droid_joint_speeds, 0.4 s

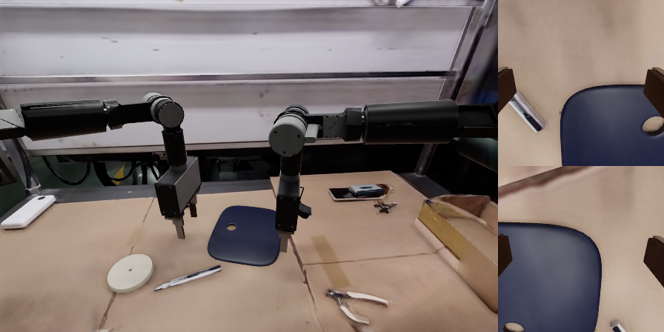R joints 25 99 -15 -69 -61 -83 -6, 560 -84 94, 0 0 -100, -98 18 0, 74. L joints -25 85 20 -64 60 -86 47, 604 166 93, 0 0 -100, 99 -17 0, 74. Torso joints 372. Base. Head 0 28. Camera 123 1 521, 88 0 -47, 0 -100 0

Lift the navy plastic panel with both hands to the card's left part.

[0.00, 0.00, 0.00, 0.00, 0.00, 0.00, 0.00, 0.00, 0.00, 0.00, 0.00, 0.00, 0.00, 0.00, 0.00, 0.00, 0.000, 0.047, -0.013, -0.009, 0.00, 0.00]
